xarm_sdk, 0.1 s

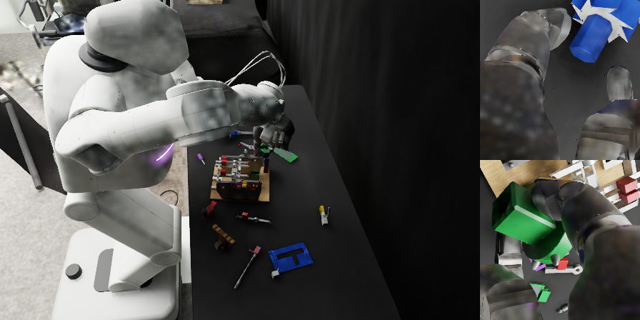R 426 -57 254, -28 -28 -92, -88 -30 36, 19, tips -43 -81 195, -42 -108 196, -24 -78 97, -5 -82 91, 16 -87 80. L 322 312 47, 80 -4 -59, -2 -100 4, 41, tips -48 70 198, -47 121 198, -25 77 99, -5 79 94, 14 83 85. Camera 259 -829 1058, 8 68 -73, 99 -12 0
right.set_servo_cartesian([425.9, -56.8, 253.6, 158.3, -9.3, -67.4])
right.set_gripper_position(169)
right.move_thumb(-43.1, -81.3, 195.2)
right.move_index(-42.0, -107.7, 196.1)
right.move_middle(-24.3, -77.8, 96.6)
right.move_ring(-4.5, -81.7, 91.4)
right.move_little(16.2, -87.4, 80.4)
left.set_servo_cartesian([322.5, 311.7, 46.8, 176.2, -53.5, 2.0])
left.set_gripper_position(372)
left.move_thumb(-47.6, 70.3, 198.2)
left.move_index(-47.0, 121.0, 198.5)
left.move_middle(-25.3, 76.8, 99.3)
left.move_ring(-5.3, 79.2, 94.0)
left.move_little(13.7, 82.8, 84.6)

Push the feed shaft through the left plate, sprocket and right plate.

right.set_servo_cartesian([426.0, -56.7, 253.7, 158.3, -9.5, -67.4])
right.set_gripper_position(0)
right.move_thumb(-43.1, -81.3, 195.3)
right.move_index(-42.0, -107.5, 196.0)
left.set_servo_cartesian([324.3, 309.4, 42.8, 176.9, -53.7, 1.5])
left.set_gripper_position(368)
left.move_index(-47.1, 121.1, 198.5)
